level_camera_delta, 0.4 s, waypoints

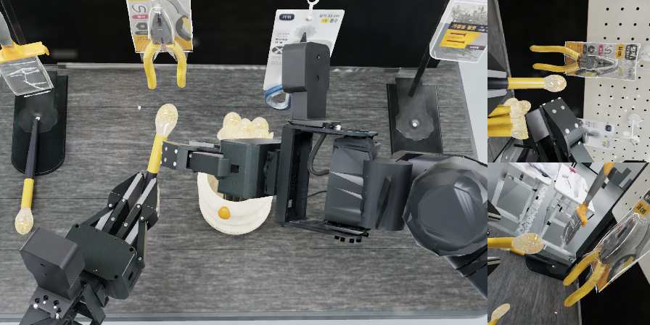R -47 638 347, -79 47 39, 61 68 42, 36. L -99 687 323, 41 7 91, 91 -6 -40, 12. Camera 875, 2 88 47, 100 -3 0

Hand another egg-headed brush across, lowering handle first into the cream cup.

R500502500500500500501 L502498498502501500488
